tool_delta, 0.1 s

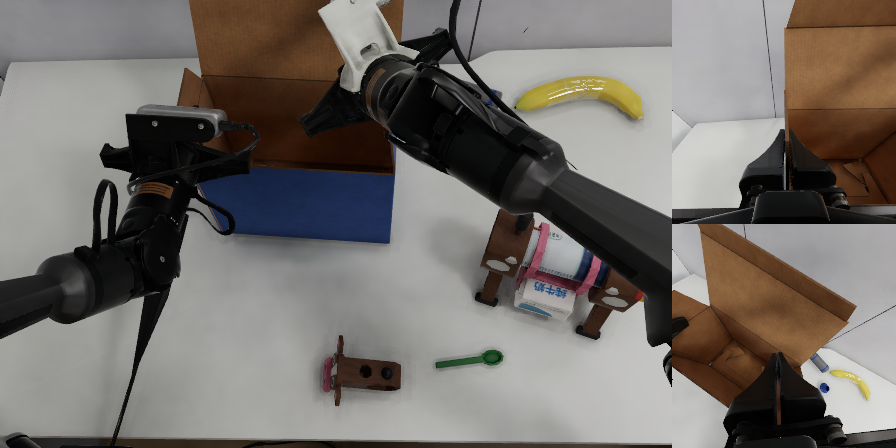R -10 563 421, -27 66 70, 86 -16 49, 0. L -204 635 414, 7 33 94, 100 1 -7, 2. Camera 851, -5 92 40, 100 5 0

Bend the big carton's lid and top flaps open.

R484508500481491501500 L501500500500500500515
